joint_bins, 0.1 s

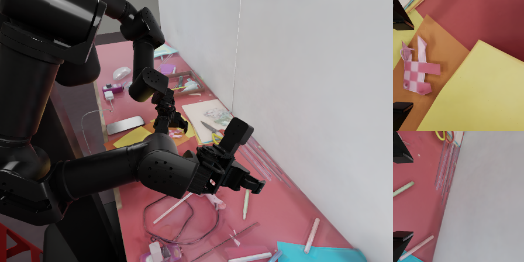R joints 35 -11 -20 -129 1 39 34, 356 -330 180, 76 23 -61, 30 -95 2, 100. L joints -50 22 -123 -103 -18 76 -50, 272 130 10, 16 27 -95, -87 50 0, 104. Camera 55 -726 709, 28 73 -62, 93 -37 -1

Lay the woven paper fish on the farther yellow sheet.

123 116 135 130 133 137 133 137 119 135 126 111 127 134 123 247
